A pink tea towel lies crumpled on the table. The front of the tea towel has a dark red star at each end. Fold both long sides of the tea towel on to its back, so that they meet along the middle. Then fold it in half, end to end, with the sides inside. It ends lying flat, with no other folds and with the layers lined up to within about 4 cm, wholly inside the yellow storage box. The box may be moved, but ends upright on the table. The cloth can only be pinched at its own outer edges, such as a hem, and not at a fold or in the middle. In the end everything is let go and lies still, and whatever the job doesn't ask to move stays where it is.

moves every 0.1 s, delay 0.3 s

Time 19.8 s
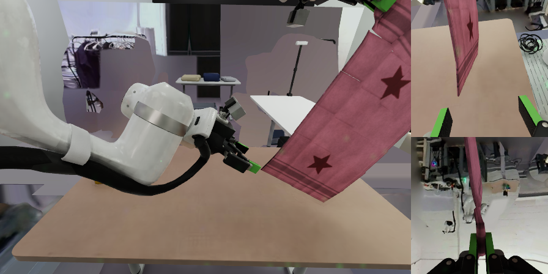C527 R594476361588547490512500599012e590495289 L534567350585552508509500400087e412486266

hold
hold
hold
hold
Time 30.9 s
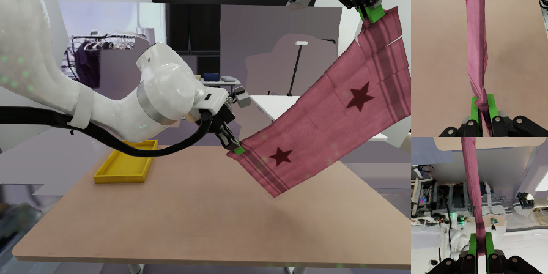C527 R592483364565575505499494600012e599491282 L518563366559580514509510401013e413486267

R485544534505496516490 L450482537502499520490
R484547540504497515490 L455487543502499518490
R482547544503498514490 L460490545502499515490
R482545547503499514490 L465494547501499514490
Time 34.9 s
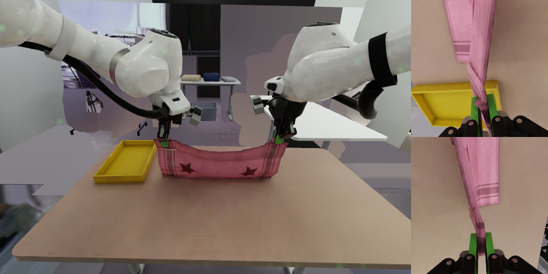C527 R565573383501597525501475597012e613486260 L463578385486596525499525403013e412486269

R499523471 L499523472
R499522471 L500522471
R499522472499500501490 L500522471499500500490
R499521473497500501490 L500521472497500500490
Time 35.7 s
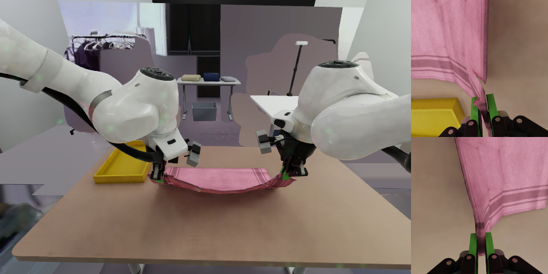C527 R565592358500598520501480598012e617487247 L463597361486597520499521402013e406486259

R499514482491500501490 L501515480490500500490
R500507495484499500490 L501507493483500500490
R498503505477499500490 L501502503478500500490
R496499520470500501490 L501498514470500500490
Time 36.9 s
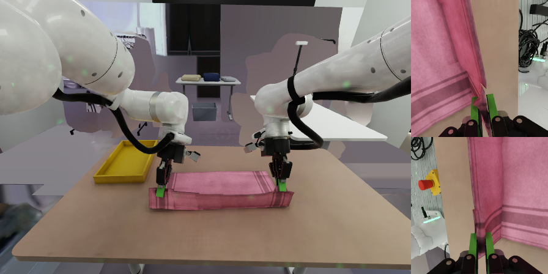C527 R565606362500576436501564576012e600500304 L462610359485576437499436423013e435502303

R498503503 L501503504
R499495500
R499498500
R499502500
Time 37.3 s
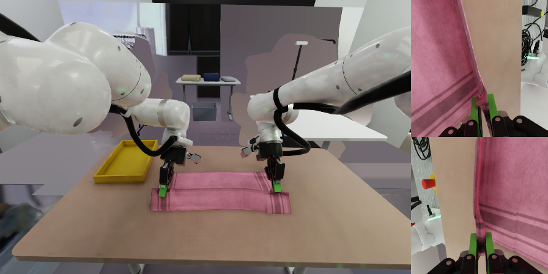C527 R565611366499571430501570571012e597508314 L463614363485571431499430428013e439509311

R499502501
hold
hold
hold
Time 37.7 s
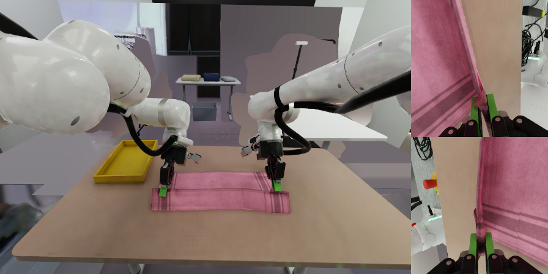C527 R565610366499571430501570571012e597507313 L463614363485571431499430428013e438509311

hold
R500500500500500500528 L499500500500500500527
R500500500500500500528 L499500500500500500527
R500500500500500500527 L500500500500500500526
R500500500500500500519 L500500499500500500517
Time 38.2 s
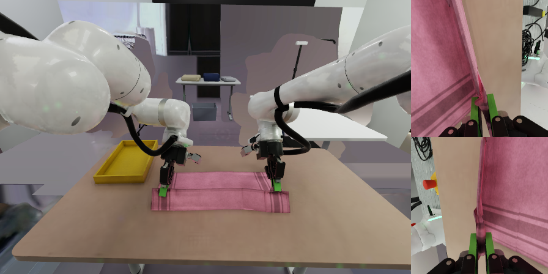C527 R565610366499571430501570571012e597507313 L463614363485571431499431428013e438509311

R500500500500500500509 L500500499500500500507
hold
hold
hold
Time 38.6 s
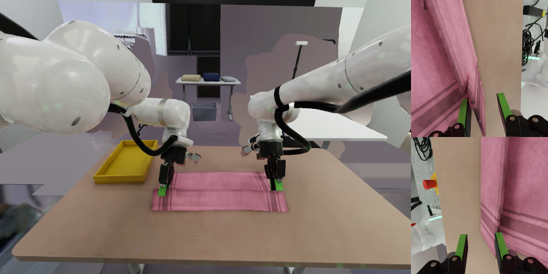C527 R565610366499571430501570571039e597507313 L463614363485571431499430428040e438509311

hold
hold
hold
hold
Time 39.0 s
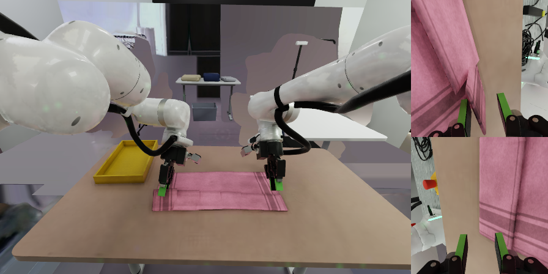C527 R565610366499571430501570571039e597507313 L463614363485571431499430428040e438509311

R500490506 L502491506
R500481511 L503482511
R500480516502500499500 L503479518503500500500
R501488518504500499500 L501485522505500499500
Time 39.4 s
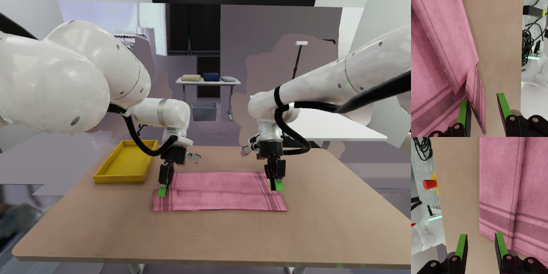C527 R565609366499572430500570572039e598507313 L463613363485571432499431428040e438509311

R500497525514500499500 L501492530515499497500
R500501534522500500500 L500493538523498496500
R500500538528500500500 L498493542528498495500
R501502540529500499500 L498497544528498496500
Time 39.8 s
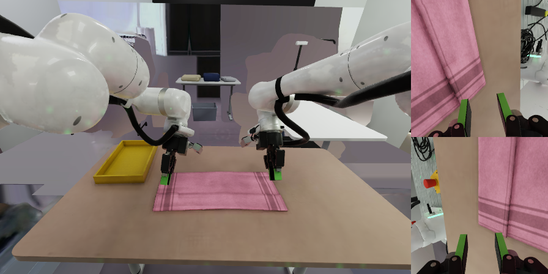C527 R565604376499578437501563578039e598506312 L464607374487579440498439421040e436507309

R501504545530500499500 L500502550528498496500
R500504544529500499500 L500501549527498496500
R500503534522500500500 L499501538520498496500
R501503524515500500500 L498502527514499498500
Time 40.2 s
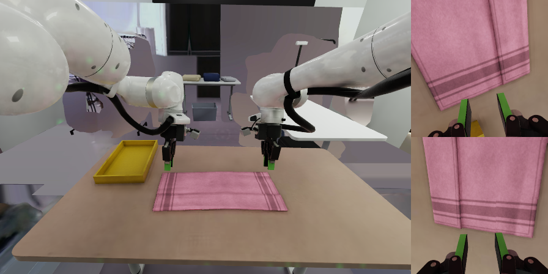C527 R564603394499597476501524597039e600500304 L465604394496597478497478403040e432500301

R502501511506500499500 L500501513506500499500
R501499503 L500500504
hold
hold
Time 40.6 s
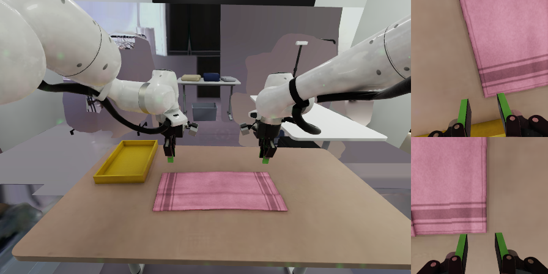C527 R565604406500600500501500600039e600497299 L465604407500600501498501400040e430497299

hold
hold
hold
hold
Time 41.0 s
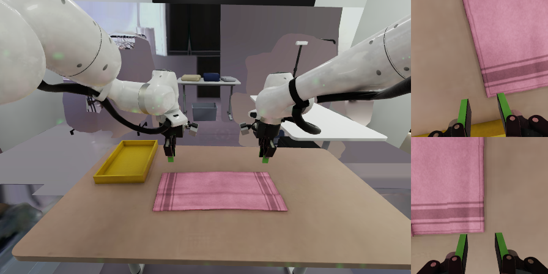C527 R565604406500600499501501600039e600497299 L465604406500600500498500400040e430497299

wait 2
R498509500 L499509498500498500500
R497517501500501500500 L499518496
R496528502 L499529496501497500500
R496531503501501501500 L500532496501496500500
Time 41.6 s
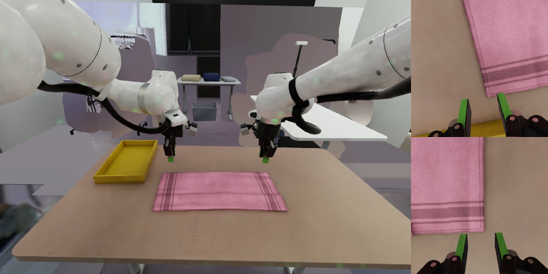C527 R565605405500600499501501600039e600498300 L464605406500600499499499400040e430498299

R497525501 L500526498
R498518501 L501518500
R499513500 L501512501
R498514501 L501514500
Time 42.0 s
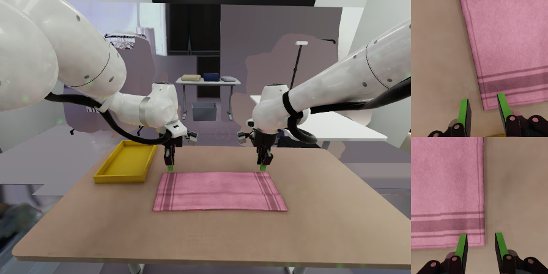C527 R563617406500600499502501600039e598500304 L464617404500600500504500400040e432499301

R498510501 L500509500
R499503501 L501503500
R499498500500501500460 L501498500500500500460
R500499500500501500460 L501499499500500500460
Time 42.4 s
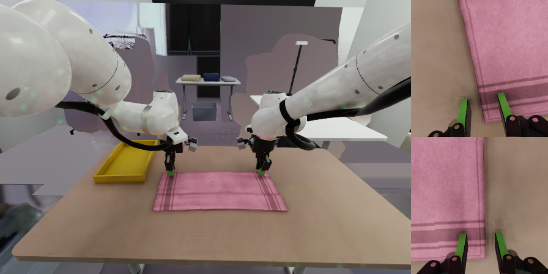C527 R563622406500600500502500600039e597501305 L464622405500600500504500400040e433501303

R500500500500500500463 L500500499500500500464
R500500500500500500473 L500500500500500500474
R500500500500500500483 L500500500500500500484
R500500500500500500488 L500500500500500500488
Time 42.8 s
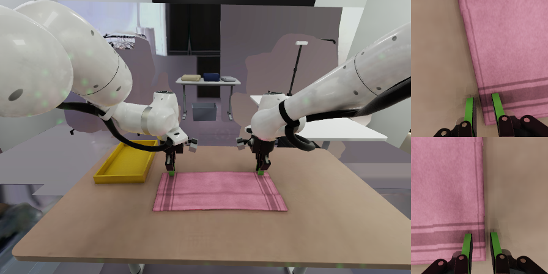C527 R563621406500600500503500600016e597502306 L464622405500600500504500400015e433501303

R500500500500500500488 L500500500500500500488
R500500500500500500488 L500500500500500500488
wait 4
R500488499500499500490 L499488498
R500476497500498500490 L499476497500501500490
R502461492500497500490 L498461492500502500490
R503457488500497500490 L498457489
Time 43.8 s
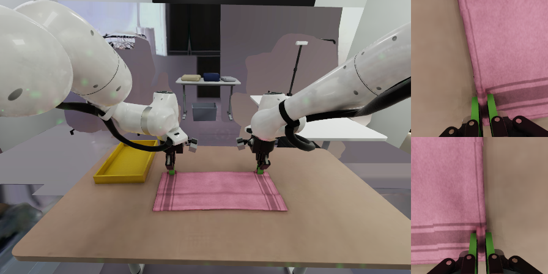C527 R563620406500600500502500600012e598500304 L464621405500600500504500400012e432500301

R503458483 L498458483
R503460480 L498460480
R502466476501500500490 L499467476501501501490
R501472473503500500490 L500472474503501501490
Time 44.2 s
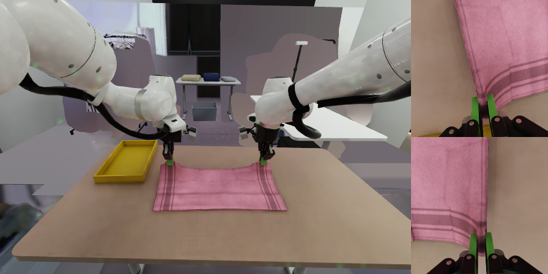C527 R564603402500600500499500600012e601495296 L463603401500600500502500400012e427494294

R500491478509500500490 L501491479509500500490
R501505486514500501490 L500505487514500500490
R501524489521500501490 L499525491521500501490
R501531488526500501490 L500531491526500501490
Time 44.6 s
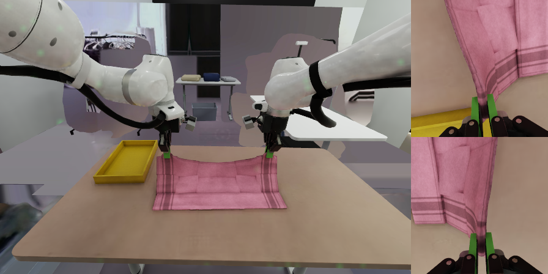C527 R564590393500600506499494600012e606490283 L463591392500600506501506400012e420489282

R501526485528500500490 L499525489526499501490
R502514488517500501490 L497513490517500500490
R505503496513501500490 L497502497514499501490
R500504495513501500490 L500505494514499500490
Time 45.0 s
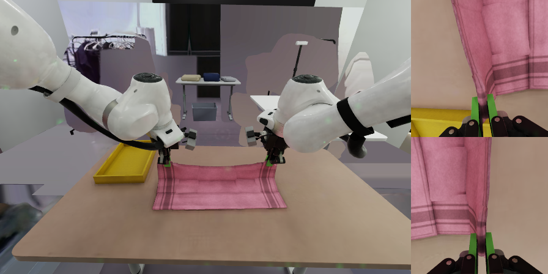C527 R563601388499592539498461592012e610487273 L464602387500592539501539408012e414487274

R499511487514500500490 L500512488514500501490
R501511486510500501490 L499510490509500500490
R502505492510501501490 L499506493510499500490
R500506492508500501490 L500505495508500500490
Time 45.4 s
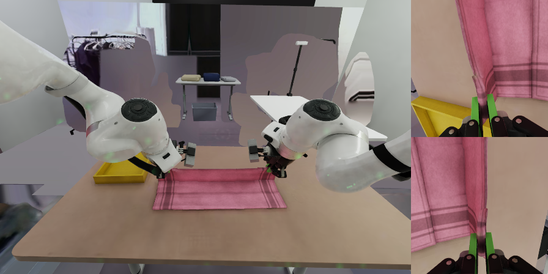C527 R564604384499583555498445583012e610487269 L463605384499583556500556417012e413486271

R500511487508500500490 L500511489509500500490
R501514484509500500490 L500514486509499500490
R500510489507501500528 L500510490507500500528
R499501498503500501528 L501502498503500500528
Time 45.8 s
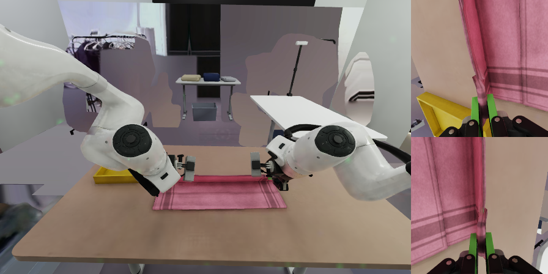C527 R564607380499576565499435576012e609487269 L463607380499576565501565424012e414486271

R500497503500500500527 L498497504500499500527
R501499500499500500519 L498499502499500500518
R501500499499500500509 L500500500499500500508
hold
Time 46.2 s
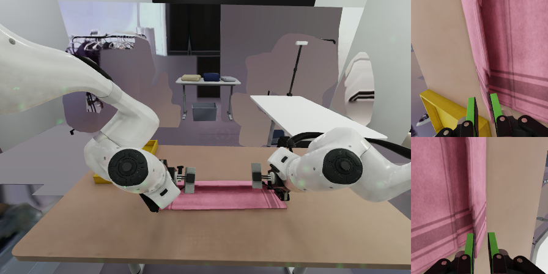C527 R564610377499572570499430572030e609487268 L463610378499572570501570428031e415486270

hold
hold
hold
hold
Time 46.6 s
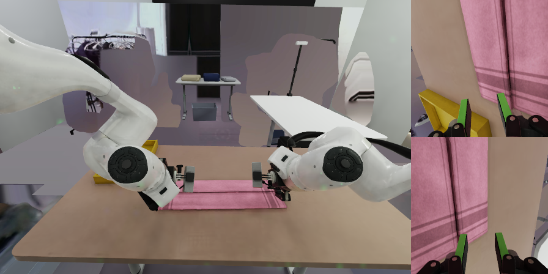C527 R564610377499572569499431572039e609487268 L463610378499572569501569428040e414486270

hold
hold
R500491492 L501490493
R500482484 L501480485
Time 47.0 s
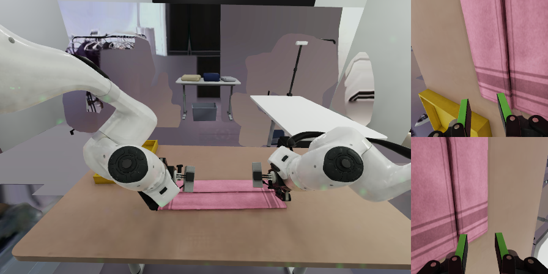C527 R564610377499572569499431572039e609486266 L463610378499572569501569428040e413486268

R501477484497501501500 L499480484499496498492
R502481490494501503500 L498489488497491497492
R505484500483500507500 L499499496492482494495
R509483503475499510500 L500501498490475490500
R513482504465498514500e563503512 L498501499488473489500
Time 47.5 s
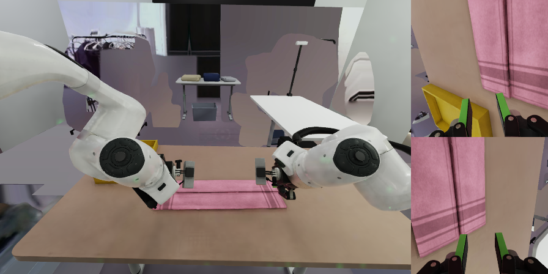C527 R564602372498575566501434575039e612486257 L463603373497574568508568427031e410486261

R517481504457497518500e564505522 L498502499488472489500
R515483500449496522500e553505534 L498503500487471489500
R509484495444493527500e534504545 L498503500488472489500
R496479490455491537500e536506534 L497504500488472488500
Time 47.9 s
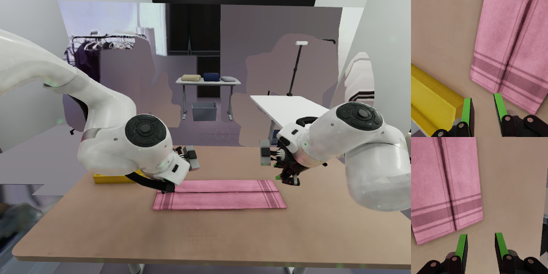C527 R569594376494585552508448585039e621487257 L462604372486585551548551429031e411486262

R486471490470491546500e542509520 L496504500488471488500
R484467492488495550500e554515503 L495505501488472488500
R490468495500500547500e564521493 L495506502488472488500
R497476497505503537500 L494508503488472488500
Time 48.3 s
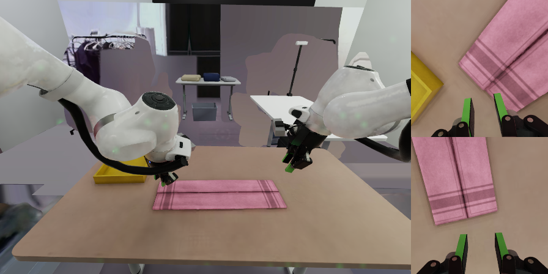C527 R573589376466593512515493599039e636489262 L460605372485595528583528451031e413486267

R495480500505504530500 L493508504488473489500
R494482503504503524500 L495507504491479492500
R499488501503502517500 L496506503494485494500
R499494500501501507500 L499503501497492497500
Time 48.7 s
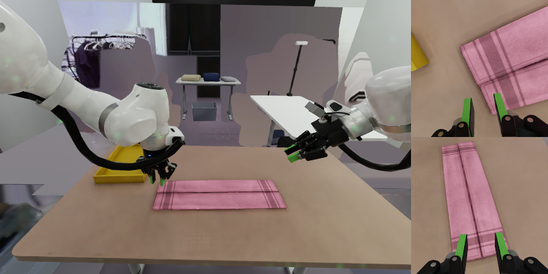C527 R570577375419557517520500598039e658498260 L457608372495600506599505488031e414486272

R499498502
R499500502
hold
hold
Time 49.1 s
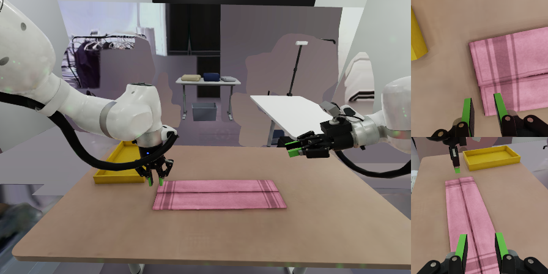C527 R570574375412543519522500598039e669505260 L456609373500600500600500501031e415487275

hold
hold
hold
hold
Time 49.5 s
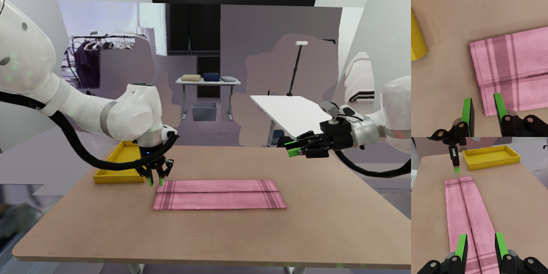C527 R570574375412543520522500598039e668505260 L456609373500600500600500501031e415487276

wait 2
L499509500500498500500
L499517499500496500500
L500521500501496500500
L501518500
L501515500
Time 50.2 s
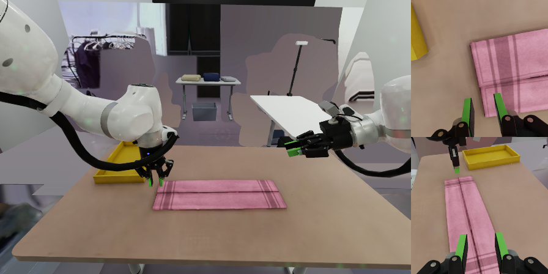C527 R570574375412544519522500598039e668505260 L455613373500600499600500504031e416487277

L500515500
L501509500
L501502500
L500499499500500499468
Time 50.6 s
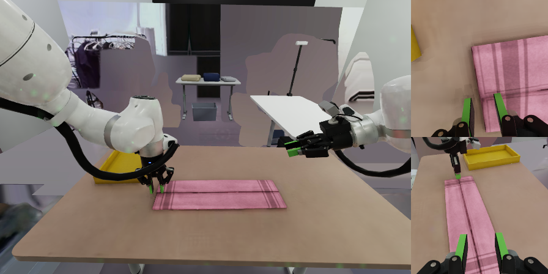C527 R570574375412544519522500598039e668505260 L455620373499600500600501506031e418488280

L500499499500500499468
L500500499500500500472
L500500500500500500482
L500500500500500500488
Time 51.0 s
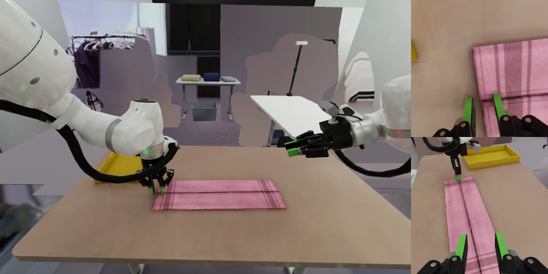C527 R570574375412544519522500598039e668505260 L455620373500600500600500506017e419489281

L500500500500500500488
L500500500500500500488
hold
hold
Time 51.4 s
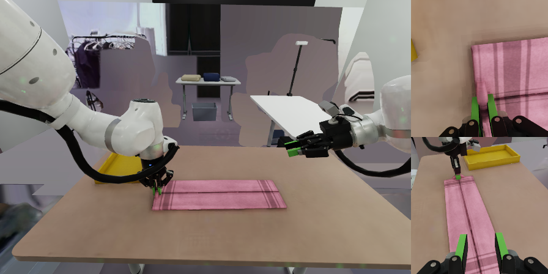C527 R570574375412544519522500598039e668505260 L455620373500600500600500506012e419489281

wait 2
L500488500
L500475500
L500453499
L499442499500502501490
L496436497500509502490
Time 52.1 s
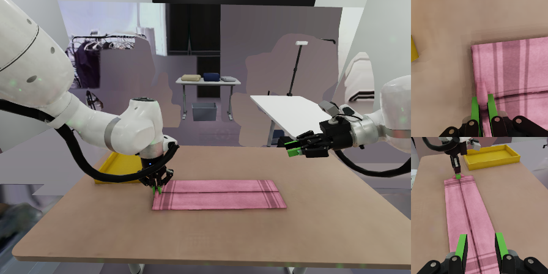C527 R570574375412544519522500598039e668505260 L456616373500600500600499506012e417488278

L493438495500514502490
L489439492501515502490
L486439491501515502490
L483439490501515502490
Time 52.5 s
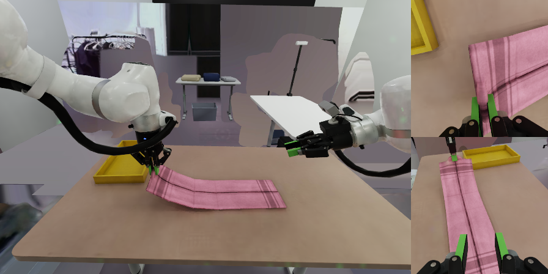C527 R570574375412544519522500598039e668505260 L455590372499600501600501494012e410486266

L482440492500515502490
L482443495501516502490
L483446497501516502490
L484450498501517502490
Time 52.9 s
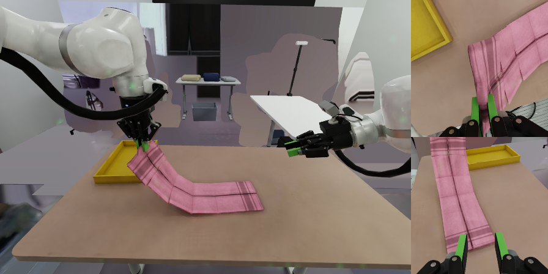C527 R570574375412544519522500598039e668505260 L448564369498600504596503471012e404486256

L483453499501519503490
L482453500501519503490
L481453499501519502490
L480453499501519502490
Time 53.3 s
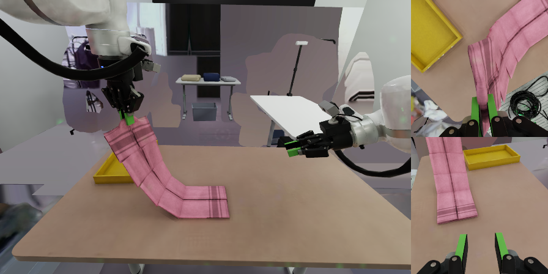C527 R570574375412544519522500598039e668505260 L442542368496600507584507447012e400487252

L480454499501519502490
L479455499501519502490
L478455500501519502490
L479460502501518503490
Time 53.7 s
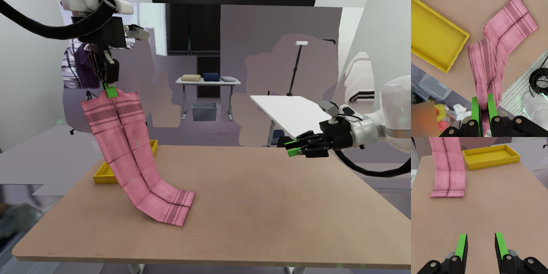C527 R570574375412544519522500598039e668505260 L434522368496599510565510425012e398487252

L482465503501517503490
L484470506501517502490
L482471508501517502490
L481471510501517502490
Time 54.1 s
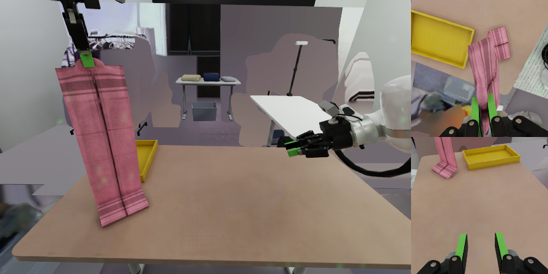C527 R570574375412544519522500598039e668505260 L425505368497599514541514410012e398487255

L483472511501516502490
L484475510501514501490
L486478509500513501490
L492488505500508501490
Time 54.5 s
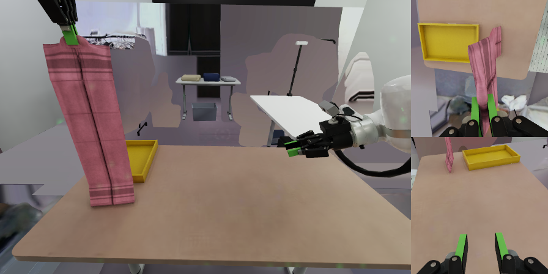C527 R570574375412544519522500598039e668505260 L417493372498599517517517403012e400486260

L499496503
L502501500
hold
hold
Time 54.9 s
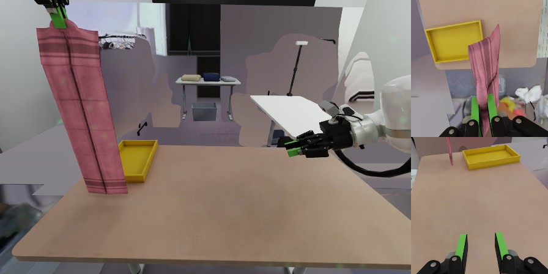C527 R570574375412544519522500598039e668505260 L414488374499599517505517402012e402486266

hold
hold
hold
hold
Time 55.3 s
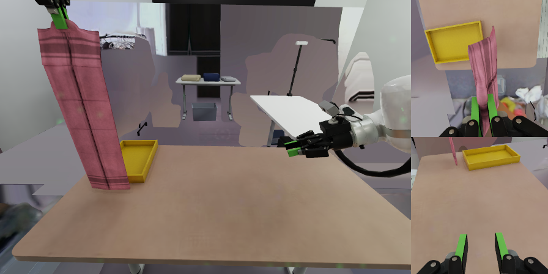C527 R570574375412544519522500598039e668505260 L414488374499598517505517402012e402486266

hold
hold
hold
hold
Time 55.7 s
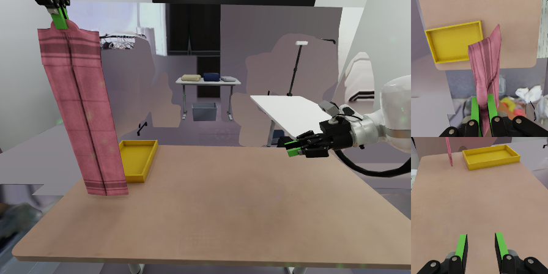C527 R570574375412544519522500598039e668505260 L414488374499598517505517402012e402486265

hold
hold
hold
hold
